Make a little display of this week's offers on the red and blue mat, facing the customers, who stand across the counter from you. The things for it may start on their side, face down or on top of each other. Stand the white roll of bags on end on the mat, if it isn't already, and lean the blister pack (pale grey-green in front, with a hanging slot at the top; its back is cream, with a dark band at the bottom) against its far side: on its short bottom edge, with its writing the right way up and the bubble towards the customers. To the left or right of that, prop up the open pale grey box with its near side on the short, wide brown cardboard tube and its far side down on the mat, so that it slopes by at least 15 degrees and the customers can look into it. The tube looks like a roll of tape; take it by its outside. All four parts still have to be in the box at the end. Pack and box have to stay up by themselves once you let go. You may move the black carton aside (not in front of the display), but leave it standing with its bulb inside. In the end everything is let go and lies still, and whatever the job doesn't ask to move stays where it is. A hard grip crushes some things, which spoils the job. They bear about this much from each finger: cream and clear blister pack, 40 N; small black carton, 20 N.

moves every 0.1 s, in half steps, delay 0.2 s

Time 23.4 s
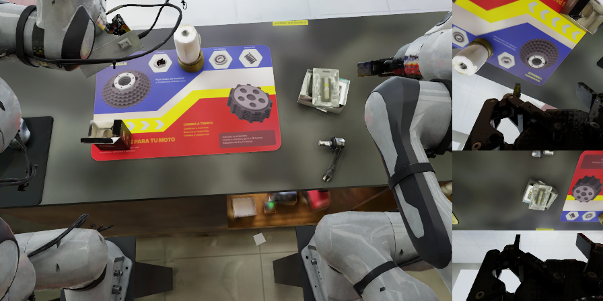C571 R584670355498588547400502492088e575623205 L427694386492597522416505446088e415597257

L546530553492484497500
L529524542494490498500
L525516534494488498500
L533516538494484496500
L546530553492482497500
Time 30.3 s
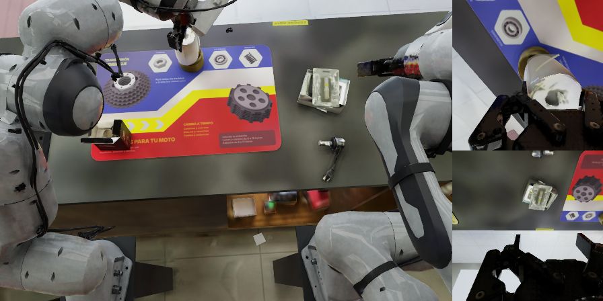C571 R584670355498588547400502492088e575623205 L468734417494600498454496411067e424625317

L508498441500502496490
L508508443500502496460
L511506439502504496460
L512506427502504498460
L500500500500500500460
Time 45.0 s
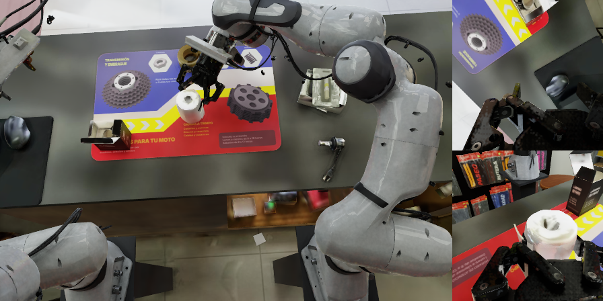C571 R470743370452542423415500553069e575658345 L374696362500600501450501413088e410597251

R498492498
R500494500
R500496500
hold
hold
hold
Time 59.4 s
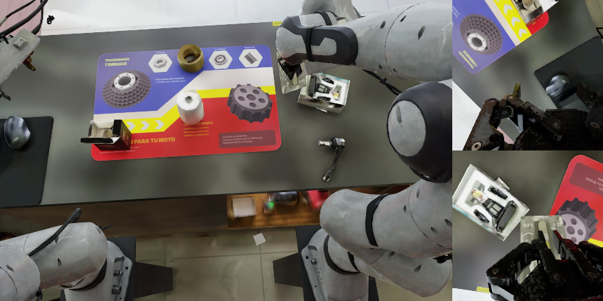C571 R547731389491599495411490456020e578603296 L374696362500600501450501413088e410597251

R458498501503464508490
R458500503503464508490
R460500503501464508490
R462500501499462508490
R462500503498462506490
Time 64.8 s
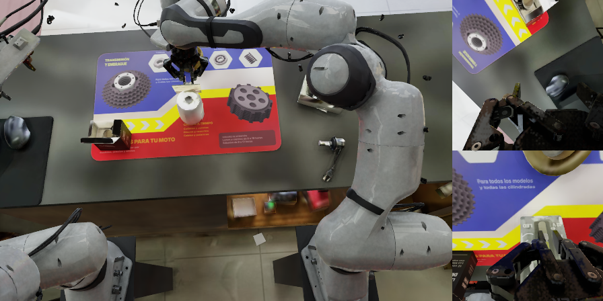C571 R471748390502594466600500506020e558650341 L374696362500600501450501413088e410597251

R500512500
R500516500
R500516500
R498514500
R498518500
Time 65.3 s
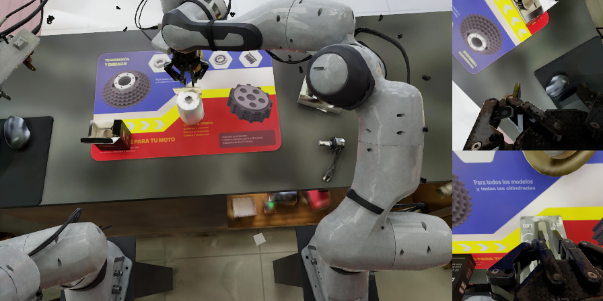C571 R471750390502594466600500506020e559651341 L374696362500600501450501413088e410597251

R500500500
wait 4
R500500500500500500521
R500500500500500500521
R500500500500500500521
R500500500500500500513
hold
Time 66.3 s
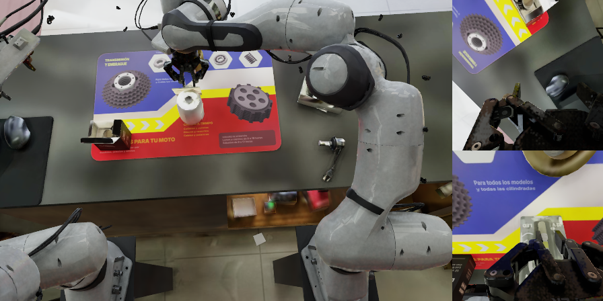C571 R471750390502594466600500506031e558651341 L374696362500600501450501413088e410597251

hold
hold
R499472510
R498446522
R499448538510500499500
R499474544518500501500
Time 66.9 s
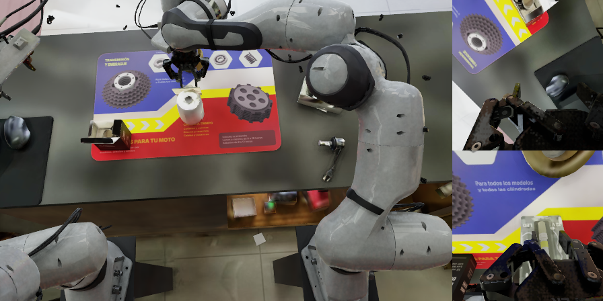C571 R471747391502594466600500506041e558650340 L374696362500600501450501413088e410597251

R500510548526500502500
R502518546526500502500
R503512536520500500500
R502512526514500499540
R502512524514500499540
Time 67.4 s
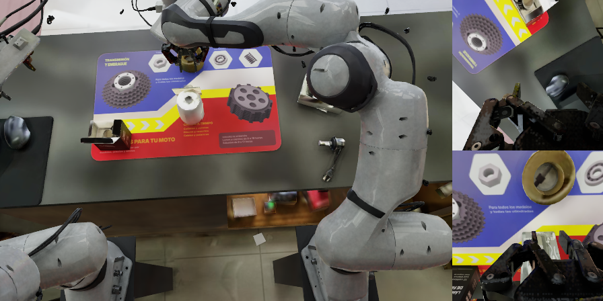C571 R470744403500599485600500506041e558646339 L374696362500600501450501413088e410597251

R500516520512500501540
R499512514510502501536
R501508516508502499528
R501508514508500499519
R499508512508500499511
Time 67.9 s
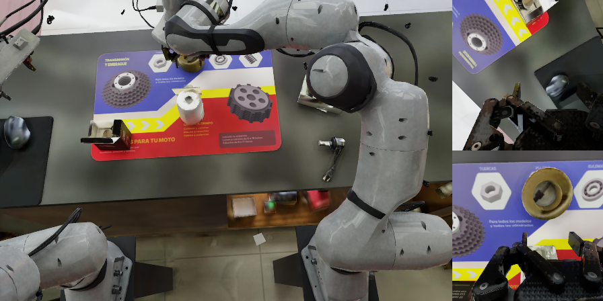C571 R471747408500600494600500506077e558645338 L374696362500600501450501413088e410597251

R501510514508500499500
R501506510506500500500
R498502504
hold
hold
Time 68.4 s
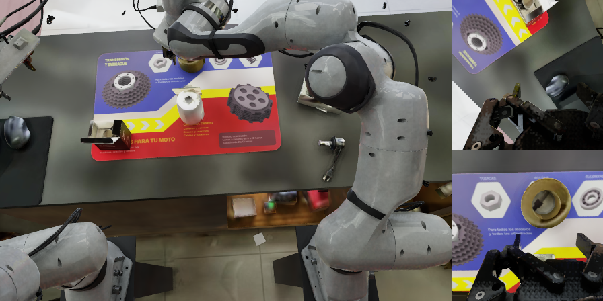C571 R470748411500600499600500506088e558645339 L374696362500600501450501413088e410597251

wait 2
R501528508
R501552518
R497546516
R496534520502500500500
R498520520
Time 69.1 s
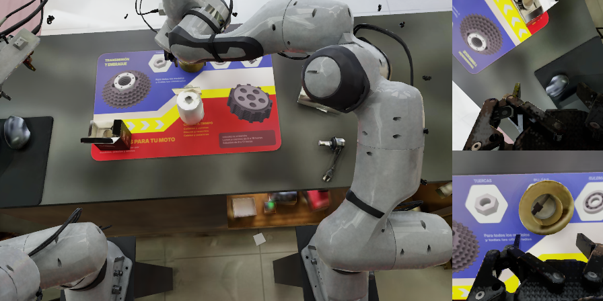C571 R471755412500600499600500506088e557648339 L374696362500600501450501413088e410597251

R499524518
R498524520
R498512522
R498512522
R499510512
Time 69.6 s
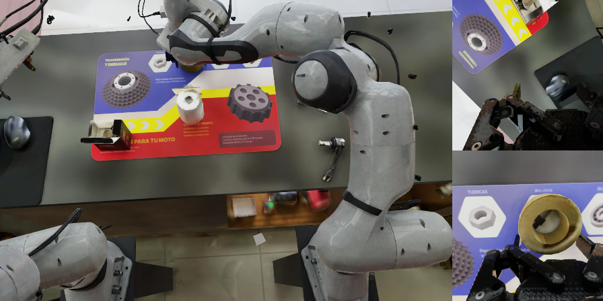C571 R470760417501600500600499505088e554655341 L374696362500600501450501413088e410597251

R499506512
R501504514
R499506518
R501508518
R501506516
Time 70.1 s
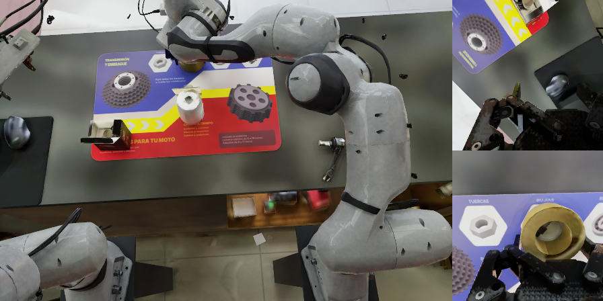C571 R470762421501600500600499505088e552658341 L374696362500600501450501413088e410597251

R501504512
R500502506500500500460
R500502502500500500460
R502502500500500500460
R502502500500500500460
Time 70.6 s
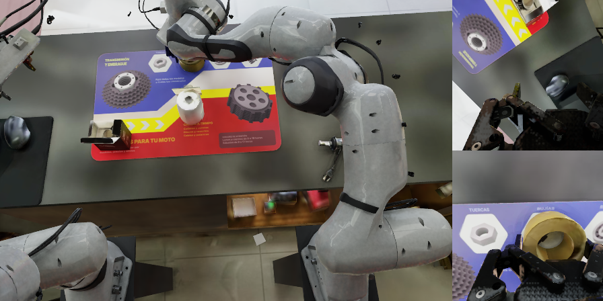C571 R470763423501600500600499506085e551661342 L374696362500600501450501413088e410597251

R502502500500500500460
R502502500500500500460
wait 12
R508468493
R513434487
R526404470500502502490
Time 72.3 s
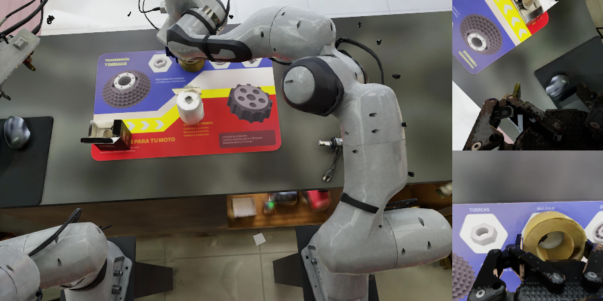C571 R470763422501600500600499506085e553657341 L374696362500600501450501413088e410597251

R533402455498504502490
R547426438
R551436434500502502490
R547452434
R543466438502502502490
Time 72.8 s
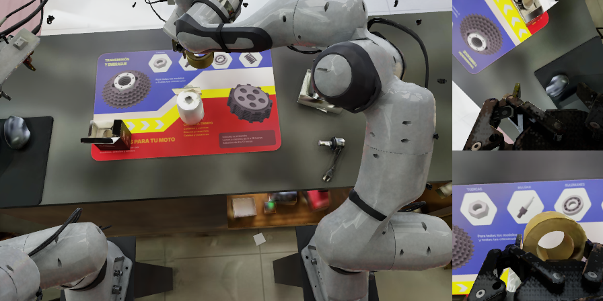C571 R481743412501600500600499503085e563639336 L374696362500600501450501413088e410597251

R538480447500504502490
R521484466
R521482464
R525486456
R544490442502502502490
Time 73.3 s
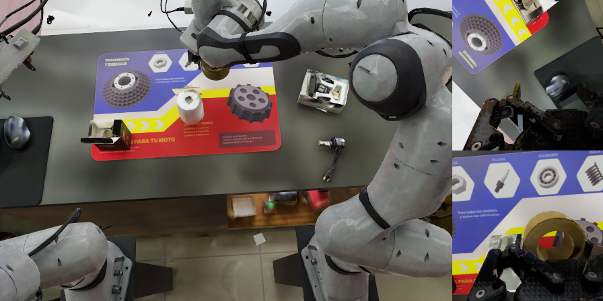C571 R491739400501600499600499501085e573624326 L374696362500600501450501413088e410597251

R529488464
R523494464
R525500456
R542502445500502500490
R527496466
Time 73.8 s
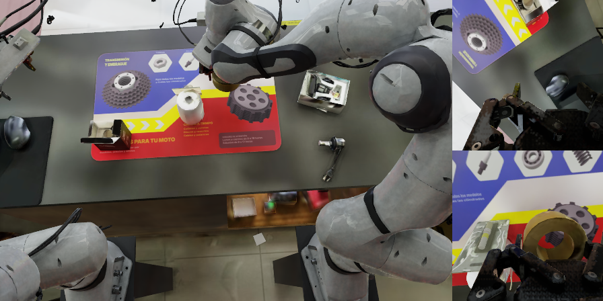C571 R501740388501600499600499500085e577616319 L374696362500600501450501413088e410597251

R518504471
R521518464
R538528451502500502490
R533532457
R522532468502502502490
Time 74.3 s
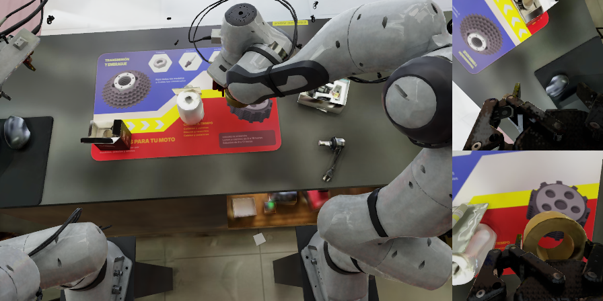C571 R511745376501600499600499498085e579611312 L374696362500600501450501413088e410597251

R514532477
R509522487
R500518494
R494518500
R494520500
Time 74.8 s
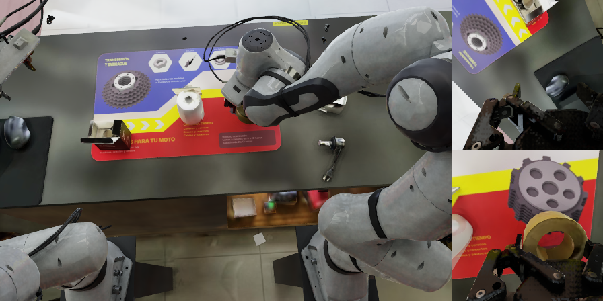C571 R517753370500600499600500496085e580610311 L374696362500600501450501413088e410597251

R496514502
R496508502
R494508502
R492510501
R494510502
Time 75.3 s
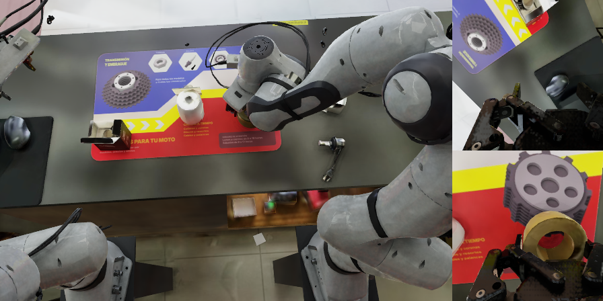C571 R517758368500600499600500496085e580612313 L374696362500600501450501413088e410597251

R494506504
R492500505
R490496505
R492494505
R492494507
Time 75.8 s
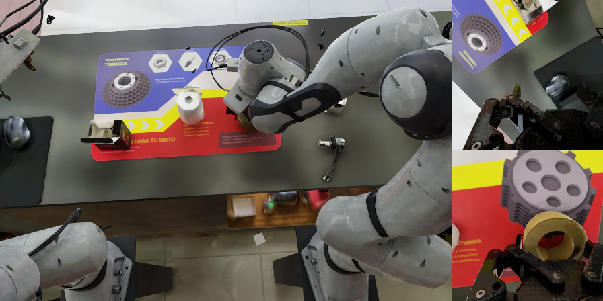C571 R518760368500600499600500496085e580613315 L374696362500600501450501413088e410597251

R492494507
R494496502
hold
hold
hold
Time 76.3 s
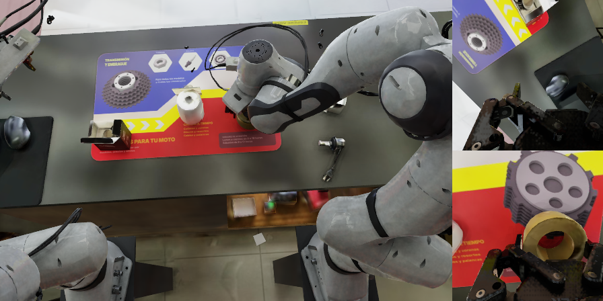C571 R517760369500600500600500497085e580614315 L374696362500600501450501413088e410597251

hold
R500504502502502500490
R498512502
R498514502502500498490
R496516500
R498514504
R500512502
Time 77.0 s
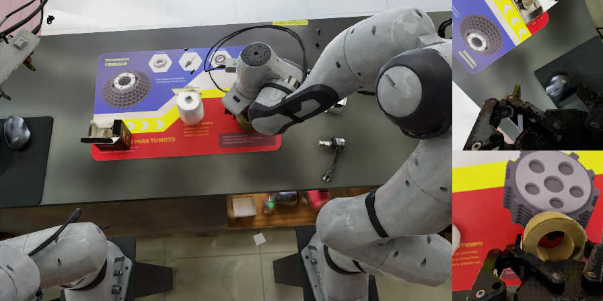C571 R517762369501600501600499496085e579614316 L374696362500600501450501413088e410597251

R500514502
R500500500
hold
hold
hold
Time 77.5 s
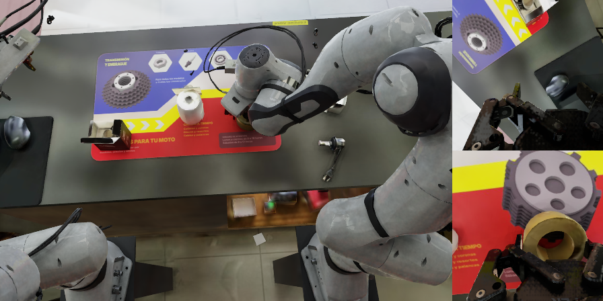C571 R517763369501600501600499496085e579615317 L374696362500600501450501413088e410597251

hold
R500500500500500500514
hold
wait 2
R500502496
hold
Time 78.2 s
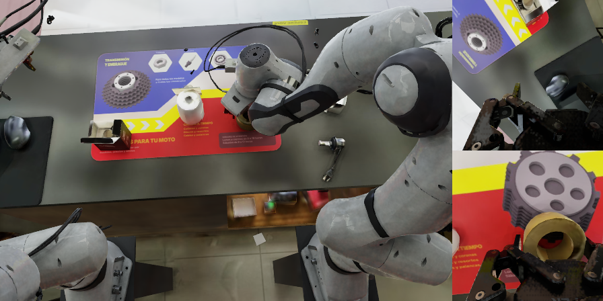C571 R517762369501600501600499496088e579614316 L374696362500600501450501413088e410597251

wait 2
R502470500
R504438502
R529422508500502498500
R549434510500506498500
R561460515498508502460
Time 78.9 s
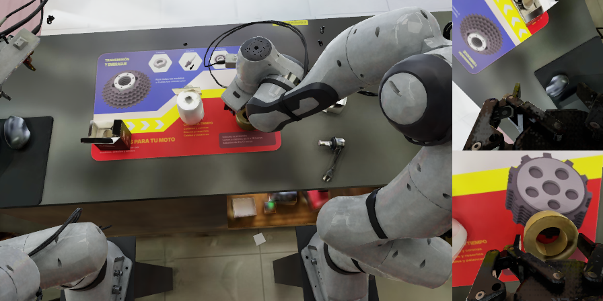C571 R518753370502600502600498495088e579610310 L374696362500600501450501413088e410597251

R564470519498506502460
R555476516498506500460
R557480516500506500460
R563484515500506500464
R571488517500508500473
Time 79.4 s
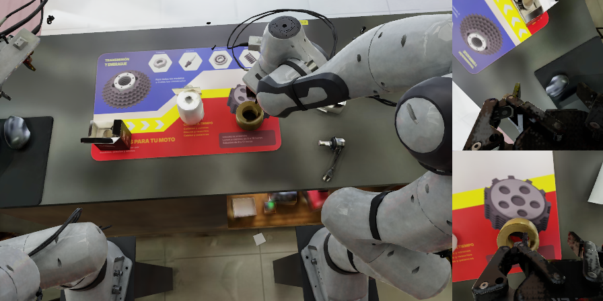C571 R532745375501600500599499489063e581604300 L374696362500600501450501413088e410597251

R547492514500506500482
R545494509500504500491
R555494510500506500500
R577492514500508500500
R549496508
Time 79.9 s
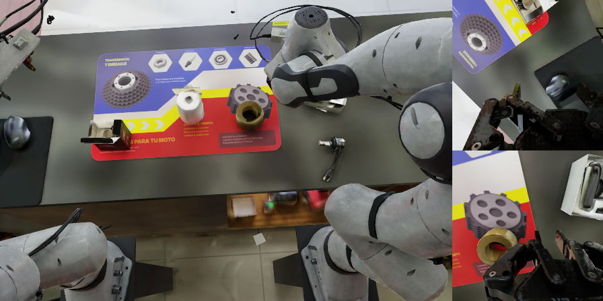C571 R547743379501600500599499483031e582603295 L374696362500600501450501413088e410597251

R544498503500504500500
R556498504500506498500
R579498506500508500500e525500492
R553500506e532504498
R548500504500504500500
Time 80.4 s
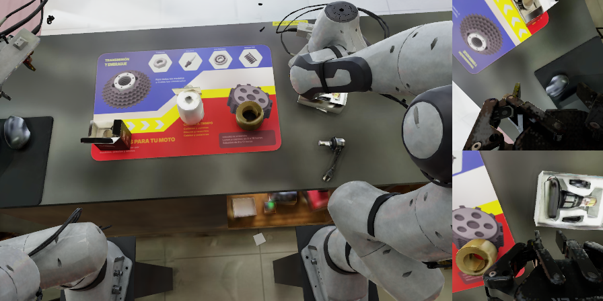C571 R565742381501600500597499477031e584602293 L374696362500600501450501413088e410597251

R556500504500506498500
R571500505500508498500
R554502504e534506497
R538500503500502500500e538508497
R536500503500504500500
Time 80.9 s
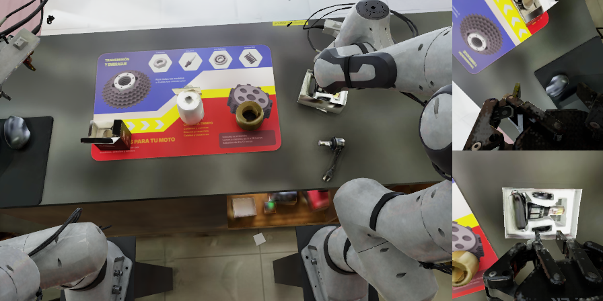C571 R579742382500600500596500472031e589602292 L374696362500600501450501413088e410597251

R538500503
R526500502500502500500
R522500502
R520500500500502500500e534508495
R518500501e540510495
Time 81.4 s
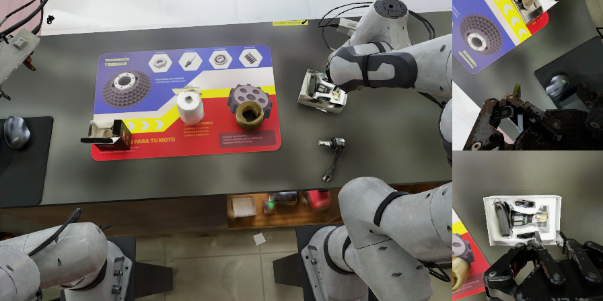C571 R587742383500600500595500470031e596604291 L374696362500600501450501413088e410597251

R516500503500502500500
R514500501
R512498501500502498500
R512498499e524508496
R508500499e526508496
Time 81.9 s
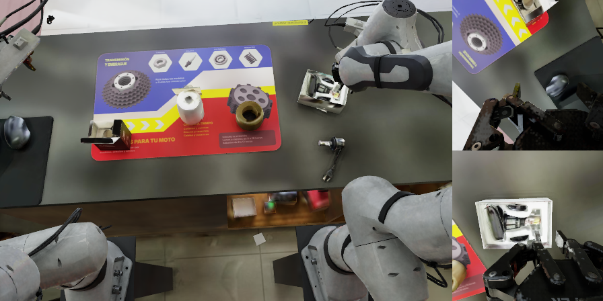C571 R591742383500600500595500468031e601605290 L374696362500600501450501413088e410597251

hold
hold
hold
hold
hold
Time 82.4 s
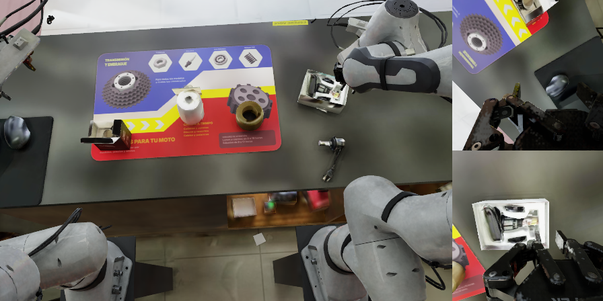C571 R591742383500600500595500468031e604606290 L374696362500600501450501413088e410597251

hold
R504520504
R506536506
R505536508
R505526508
R504520506
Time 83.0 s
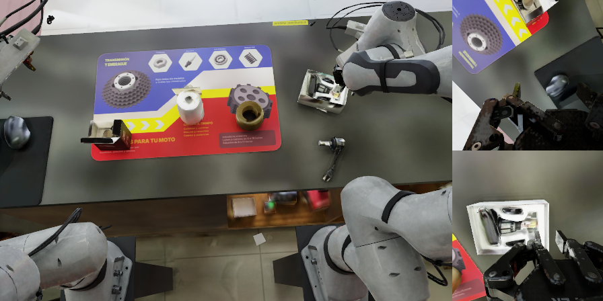C571 R592747384500600500595500468031e606608293 L374696362500600501450501413088e410597251

R498524504e523518516
R500520504e525518512
R504516504
R500514502
R496516502
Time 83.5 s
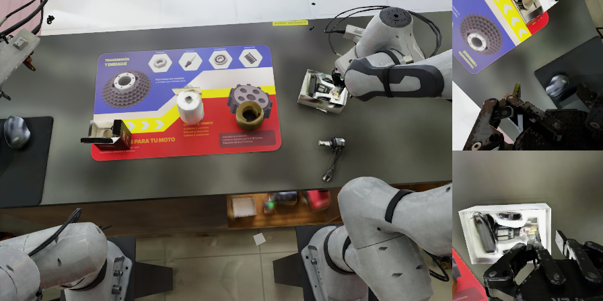C571 R593752384500600500595500468031e611612296 L374696362500600501450501413088e410597251

R498516502
R502516502
R500508502500500500469
R498504502500500500469
R500500502500500500472
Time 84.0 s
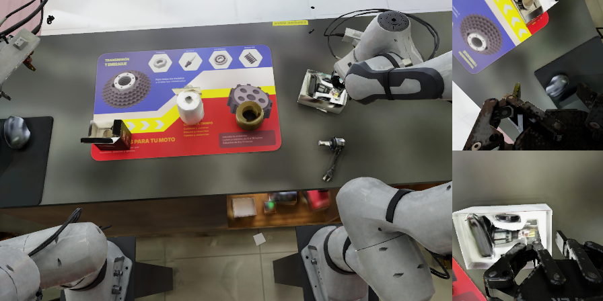C571 R593754384500600500595500468030e612613297 L374696362500600501450501413088e410597251

R502502500500500500481
R502502500500500500486
R502502500500500500486
R500502500500500500486
hold
